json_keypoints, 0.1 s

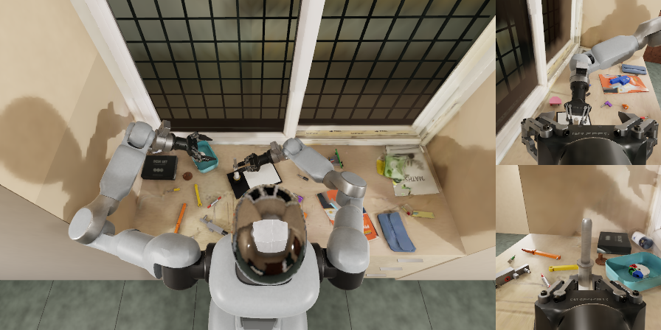R 516 110 131, -16 93 -34, 99 17 0, 21. L 490 185 344, 15 -85 -51, -97 -22 8, 102. Camera -151 26 1309, 50 2 -86, 0 -100 -2
{"right": {"points": [535.7, -1.2, 172.1, 496.3, 106.4, 131.0, 536.2, 113.4, 130.9]}, "left": {"points": [472.5, 286.6, 405.4, 430.9, 171.7, 349.2, 549.4, 198.2, 339.3]}}

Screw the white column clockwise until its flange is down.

{"right": {"points": [534.8, 0.3, 172.1, 498.0, 108.3, 131.2, 532.6, 114.4, 131.2]}, "left": {"points": [472.5, 286.6, 405.5, 431.0, 171.7, 349.3, 549.4, 198.2, 339.4]}}
